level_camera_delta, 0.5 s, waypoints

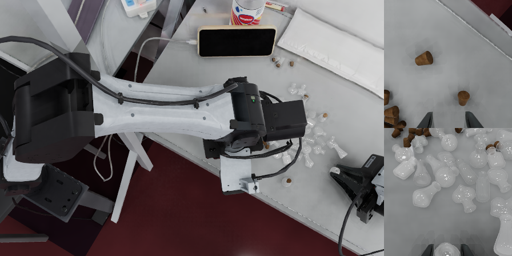R 293 777 119, -68 44 59, 66 1 75, 17. L 70 755 176, 1 100 9, -99 2 -15, 20. Camera 795, 0 96 26, 100 0 0

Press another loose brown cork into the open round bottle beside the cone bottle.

R500501499500501500494 L488522494500507505499
